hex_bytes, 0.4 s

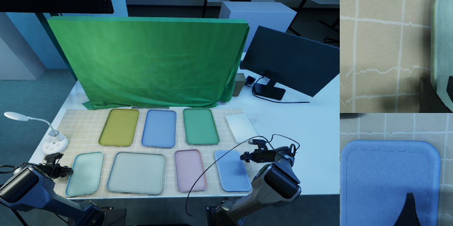R 462 798 321, -21 93 31, 98 21 5, 63. L -544 840 245, 19 95 26, 97 -22 10, 25. Camera 870, 2 78 63, 100 -2 0

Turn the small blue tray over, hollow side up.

7DC8048568387CE7FB5F98A29886968C38EB8F2BF7
